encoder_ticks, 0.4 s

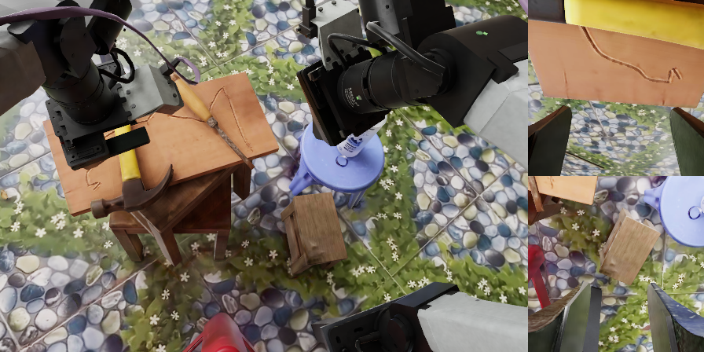R joints 6 78 63 -47 -3 -12, 301 -280 146, 46 10 -88, 30 -95 5, 42. L joints -37 135 125 -72 0 48, 391 53 80, 11 -7 -99, -99 -10 -10, 72. Camera 96 -40 589, 31 -25 -92, -31 -94 15
2111,2935,2768,1513,2015,1913,42,1632,3588,3466,1229,2043,2593,72

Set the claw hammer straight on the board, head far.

2076,2806,2733,1566,2038,2091,50,1551,3496,3322,1307,2026,3191,81
